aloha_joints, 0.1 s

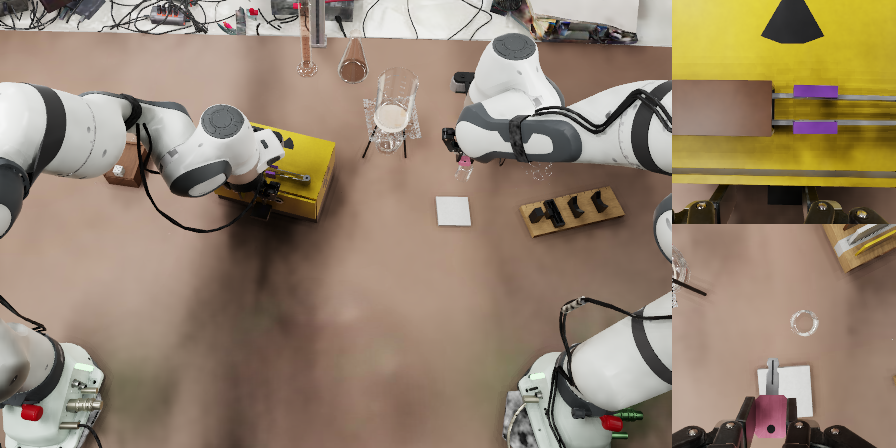R joints 29 0 -5 -136 -3 139 28, 466 -329 186, 3 -2 -100, -6 -100 1, 25. L joints -42 14 -3 -133 14 154 -43, 395 144 106, 14 -3 -99, -24 -97 -1, 51. Camera -198 -30 1184, 44 -1 -90, 2 -100 2
[-0.739, 0.251, -0.056, -2.326, 0.239, 2.686, -0.747, 0.57, 0.499, 0.007, -0.090, -2.374, -0.052, 2.426, 0.486, 0.28]

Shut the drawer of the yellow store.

[-0.717, 0.263, -0.066, -2.298, 0.209, 2.669, -0.704, 0.57, 0.538, -0.030, -0.042, -2.416, -0.090, 2.458, 0.645, 0.00]
